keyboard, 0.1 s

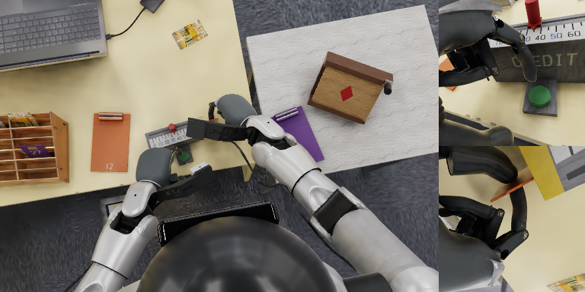R -21 1223 264, -49 86 -12, -25 -1 97, 0, tips 49 122 88, 41 127 115, 16 103 60, 2 115 66, -20 114 63. L -99 1207 148, 29 96 3, 4 2 -100, 51, tips 57 -98 113, 46 -165 113, 21 -111 51, 1 -118 56, -19 -119 55. Camera 1260, 0 99 16, 100 0 0

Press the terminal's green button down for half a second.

L> d2 w2 x2
